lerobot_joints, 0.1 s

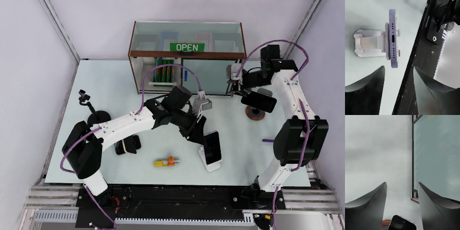R joints -1 100 94 -62 -51 -89, 392 -199 225, 24 78 -58, 94 -2 35, 41. L joints -50 98 76 -26 37 -9, 192 -79 170, -10 -80 -60, -78 -31 54, 39. Camera -169 6 955, 51 2 -86, 2 -100 -2
{"right_j1.pos": -1.1, "right_j2.pos": 100.2, "right_j3.pos": 93.7, "right_j4.pos": -62.3, "right_j5.pos": -51.5, "right_j6.pos": -88.6, "right_grip.pos": 48, "left_j1.pos": -49.5, "left_j2.pos": 98.0, "left_j3.pos": 75.6, "left_j4.pos": -26.0, "left_j5.pos": 36.8, "left_j6.pos": -9.1, "left_grip.pos": 45}

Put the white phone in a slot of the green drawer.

{"right_j1.pos": -1.1, "right_j2.pos": 100.2, "right_j3.pos": 93.7, "right_j4.pos": -62.3, "right_j5.pos": -51.5, "right_j6.pos": -88.6, "right_grip.pos": 46, "left_j1.pos": -50.6, "left_j2.pos": 100.0, "left_j3.pos": 76.0, "left_j4.pos": -23.6, "left_j5.pos": 34.1, "left_j6.pos": -11.4, "left_grip.pos": 46}
